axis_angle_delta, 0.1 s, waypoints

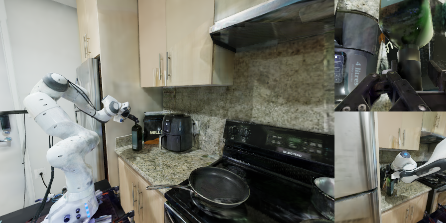R 492 406 275, 76 3 -65, -4 100 -1, 48. Camera -43 -740 544, 61 78 -14, 79 -62 0

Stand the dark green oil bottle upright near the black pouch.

position: -0.9 0.3 -1.1; rotation: 0.35 0.75 -0.57 1.6; gripper: 7.9
